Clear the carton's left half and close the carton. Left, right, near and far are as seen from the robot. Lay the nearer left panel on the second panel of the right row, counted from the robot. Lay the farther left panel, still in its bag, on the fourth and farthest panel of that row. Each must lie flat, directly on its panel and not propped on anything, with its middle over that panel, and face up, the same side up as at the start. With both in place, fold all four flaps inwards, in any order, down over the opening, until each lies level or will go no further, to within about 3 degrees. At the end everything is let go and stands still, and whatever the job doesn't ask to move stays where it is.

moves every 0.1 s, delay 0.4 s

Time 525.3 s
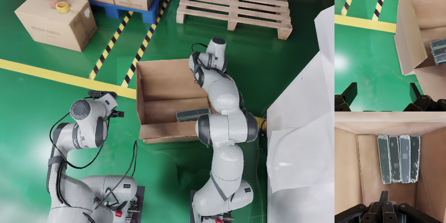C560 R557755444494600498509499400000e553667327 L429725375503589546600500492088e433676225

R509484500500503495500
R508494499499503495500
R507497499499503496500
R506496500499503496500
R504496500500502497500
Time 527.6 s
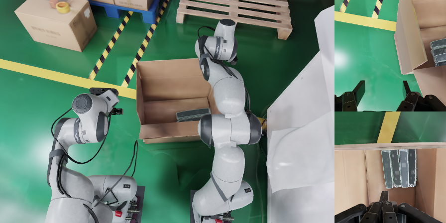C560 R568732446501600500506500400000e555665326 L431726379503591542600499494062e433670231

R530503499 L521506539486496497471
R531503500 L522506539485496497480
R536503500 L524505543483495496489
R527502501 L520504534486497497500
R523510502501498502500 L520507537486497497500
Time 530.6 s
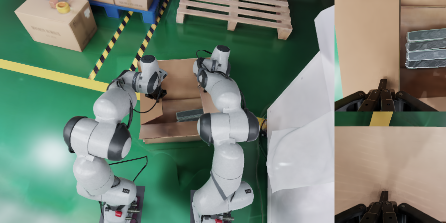C560 R563770442492600497509497400000e555668329 L487763419510599500599490507000e443654313

R491533499503500504500 L511535506
R494526499503500504500 L507528506
R495521499503500504500 L504522505
R496515500503500504500 L502515504
R496511500503500503500 L500511504
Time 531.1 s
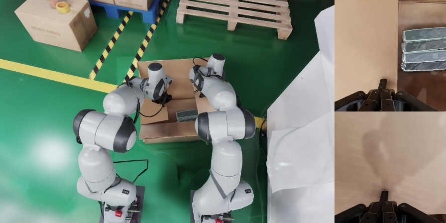C560 R558784441489599496508497400000e554671332 L495777420511599499599489508000e446657321

R496507500503500503500 L500506504
R496505500503500503500 L500504503
R495487509508500504500 L499489484503500501500
R494470519514500504500 L497476464503500501500
R494453525517500504500 L495462445504500501500
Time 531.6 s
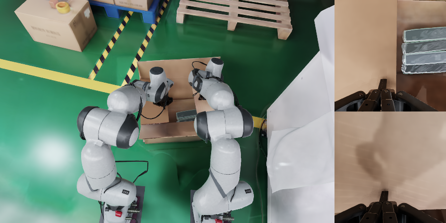C560 R558790441489599496508497400000e553673334 L496784420511599499599489508000e447659324

R494439525519500504500 L492451431505499501500
R495450513514500504500 L491459443504499501500
R495450511514500504500 L488459438504498501500
R495450513515500504500 L487460434502498501500
R495445519517500503500 L487457427502498500500
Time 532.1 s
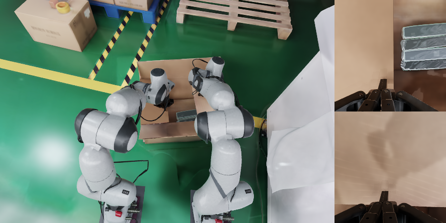C560 R557784449488599508508509401000e553672333 L497780414510599500599490506000e446657318

R495441521518499503500 L488453422
R496456512513499503500 L489464439
R497461509511499503500 L488470445502498500500
R498465508511500503500 L488477449
R498464511512500502500 L489480447501498500500
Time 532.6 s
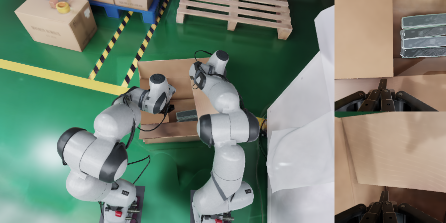C560 R556765459486595527507528404000e554666327 L497765395510599504599490506000e442650295

R497471507510499502500 L491485456
R497469508509499502500 L491488453
R497467511510499503500 L489492450
R497463515511500503500 L488495445
R498468512509500502500 L489496453
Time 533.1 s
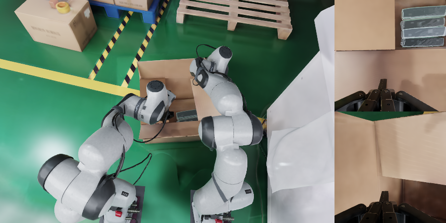C560 R555752465485591539507541409000e555664324 L495754379509599506599490506000e436649275

R498472517508499502500 L489500452
R497475524508499502500 L488504450
R497475531508499502500 L487507446
R498482528507500502500 L489507456
R498489535505500501500 L491519468
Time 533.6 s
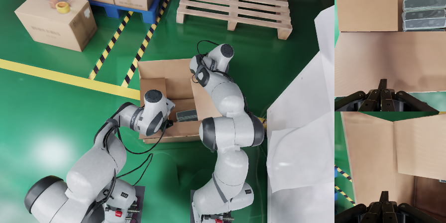C560 R554741471483585550507551414000e555663322 L493750364509599507599490506000e429654258

R498495541503500501500 L493532478
R498498547 L495543484
R498506551 L497538503
R498513553 L498529519
R498514546 L500519525
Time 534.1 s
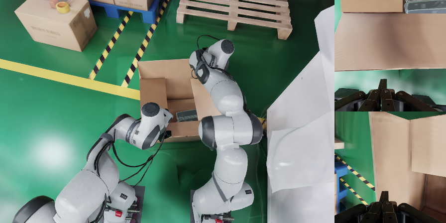C560 R553734479483581555507557418000e555665325 L491753350509599507599491506000e423660247

R499522538 L500502532
R499527530 L499488537
R499530525 L499475542
R500526508 L498472547
R500519494498501503500 L496473548
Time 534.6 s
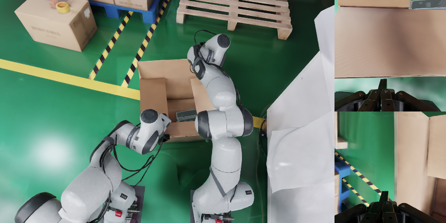C560 R551738493483581556508558419000e554676337 L490763352509599508599490508000e425658249

R501519480496501503500 L495476548
R502519465494500502500 L495481549498502502500
R503518452493500502500 L495485551498502502500
R503517443492500502500 L495488551497502502500
R503520438491500501500 L495491552497502502500
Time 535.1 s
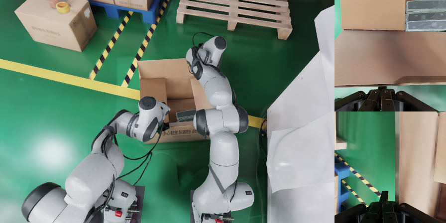C560 R551745499483581557508559419000e554683343 L489755365511599510599488508000e430654257

R503522437491500501500 L495494553497502502500
R503523438491500500500 L495495555497502502500
R503519449493500500500 L496497542497501502500
R503521452493500499500 L496501543497501502500
R503522453493500499500 L496505544497502502500
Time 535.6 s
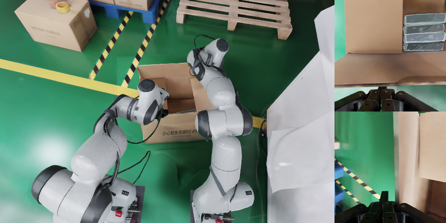C560 R552747489482583552506554416000e555676337 L488749382511599511599488508000e434651269

R503524452493499498500 L495507549498502502500
R503518460494499498500 L495507541498502502500
R503518462494499498500 L495513542
R504519463494500498500 L495518543
R504522461494500498500 L495523547
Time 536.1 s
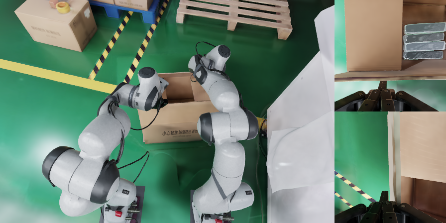C560 R553754475481588544505546411000e555669330 L487749397510599509599489508000e438649284

R504517466495500498500 L495520541
R503519469495500498500 L496526540
R503520471495500498500 L496530540
R503524472495500498500 L496534541
R503529473494500498500 L496539539
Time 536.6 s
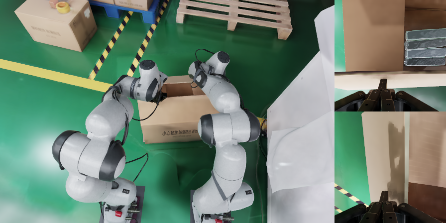C560 R553764464482591537506538408000e555667328 L486754410510599507599490508000e440650298

R504532475494500498500 L496543538
R504531479494500498500 L496540533
R504533484496500498500 L497538529
R503534489 L497535525
R503528493 L497527519
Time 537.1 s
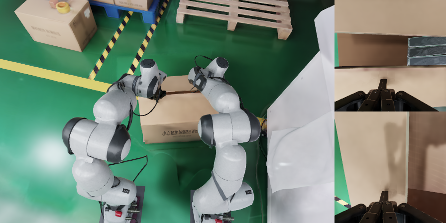C560 R554773456482594530506531405000e555667327 L485765421510599507599490508000e442653312

R501522496 L496521514
R500514497 L496514511
R500509498 L496510509
R499505498 L495505508
R500505498 L495503508
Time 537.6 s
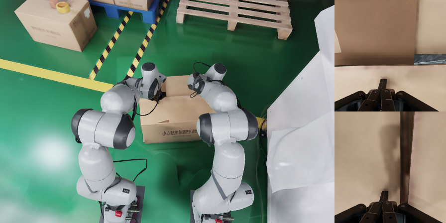C560 R555786452484596525507526404000e555669330 L485778428510599506599490508000e444658323

R501482498502500501540 L494479506502501500540
R502459497502500501540 L492456505502501500540
R508438495502500501540 L483438497501501501540
R513422491501500501540 L474426486500502501540
R518414486499500500540 L466422478500502501540
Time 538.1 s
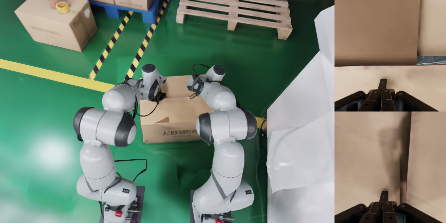C560 R555787452484596525507526404001e555669330 L485781429510599506599490508001e444659324

R520414483498500500540 L463423473499501500540
R514440484498501500540 L472447476499501500540
R509466486498501500537 L482470480499501499540
R504488489498501500528 L492491485498501499532
R502500491497501499518 L496503488498501499523
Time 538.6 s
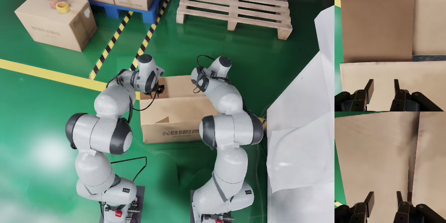C560 R558767453484595527508529405045e556664324 L480761429509599509599490508043e442655316

R502503492497501499509 L497505490498501499515
R502502493 L497503492498501499506
R501500494 L497501494
R501499496 L497498496
R501499497 L497497497
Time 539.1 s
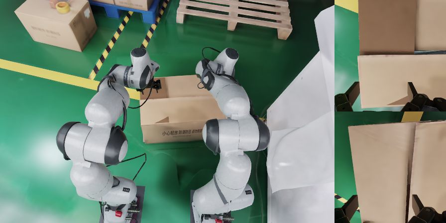C560 R561755451483595528508529405088e558660318 L475749425509599509599491508082e440652307

R500498498 L498497497
R500498498 L499497498
R500498498 L500499498
R500498498
R500498498
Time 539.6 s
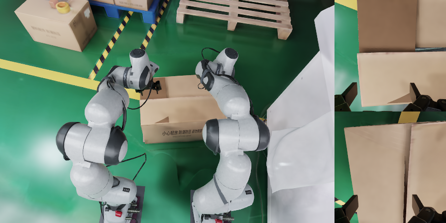C560 R561756450484595526507527404088e558660318 L474751424510599508599490507088e440652307

R499498499
R499499499
hold
hold
hold
